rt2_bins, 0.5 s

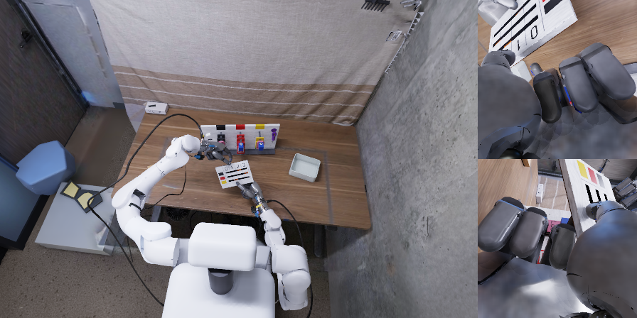R 451 -9 182, 24 90 37, -84 0 54, 8, tips -19 -154 230, -15 -166 229, -4 -138 138, 19 -142 130, 32 -145 124. L 508 32 272, -45 -56 -70, 85 -1 -53, 26, tips -48 149 228, -46 183 229, -18 138 131, 4 142 127, 23 144 123. Camera -184 -41 1394, 54 2 -84, 7 -100 2

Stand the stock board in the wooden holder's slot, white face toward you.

0 128 128 128 128 128 128 255 128 128 128 128 128 128 128 128 128 128 128 128 128 128 128 123 121 119 128 128 127 182 128 128 128 128 128 128 128 128 128 128 128 128 128 128 128
